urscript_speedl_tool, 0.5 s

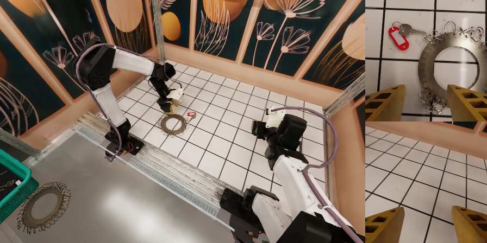R 346 492 375, 21 45 87, 98 -13 -17, 56. L -46 576 540, 43 88 -21, -44 0 -90, 48. Camera 637, 0 79 62, 100 0 0

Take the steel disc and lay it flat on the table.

speedl(in_tool([0.000, 0.000, 0.000, 0.00, 0.00, 0.00]), a=5) # right
rq_move(105) # right
speedl(in_tool([0.006, -0.003, 0.078, -0.10, 0.01, 0.16]), a=5) # left
rq_move(122) # left
